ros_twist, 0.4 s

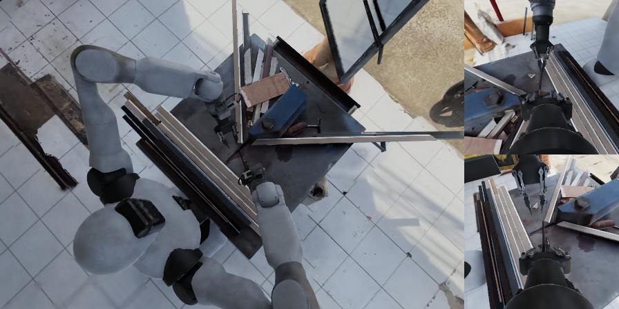R 378 -49 88, 17 44 -88, 92 -39 -1, 9. L 400 65 125, -15 -57 -81, -97 26 -1, 35. Camera 222 -126 1219, 13 15 -98, 74 -67 0

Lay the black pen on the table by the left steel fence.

right_twist: {linear: {x: -0.004, y: 0.018, z: 0.003}, angular: {x: -0.01, y: 0.00, z: 0.11}}
right_gripper: {position: 0.000}
left_twist: {linear: {x: 0.000, y: 0.000, z: 0.000}, angular: {x: 0.00, y: 0.00, z: 0.00}}
left_gripper: {position: 0.034}
